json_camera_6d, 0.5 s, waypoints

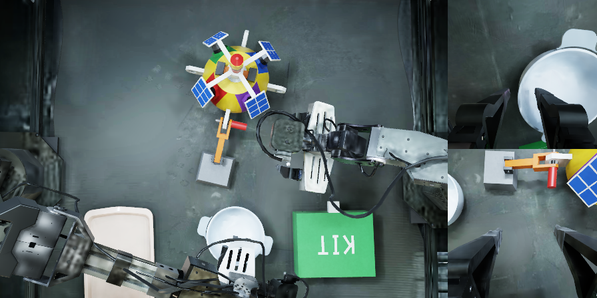R 111 0 774, -53 2 85, 14 -98 11, 59. L 13 232 847, 1 -3 100, 20 -98 -3, 32. Camera 907, -1 -8 -100
{"right": {"position": [0.111, 0.000, 0.774], "rotation": [-0.838, -0.178, -0.515, 0.142, -0.984, 0.109], "gripper": 0.059}, "left": {"position": [0.013, 0.232, 0.847], "rotation": [-0.980, -0.197, 0.007, 0.196, -0.980, -0.032], "gripper": 0.032}}

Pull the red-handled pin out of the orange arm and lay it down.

{"right": {"position": [0.111, 0.000, 0.774], "rotation": [-0.838, -0.178, -0.515, 0.142, -0.984, 0.109], "gripper": 0.059}, "left": {"position": [0.003, 0.209, 0.781], "rotation": [-0.977, -0.213, 0.006, 0.213, -0.977, 0.022], "gripper": 0.033}}
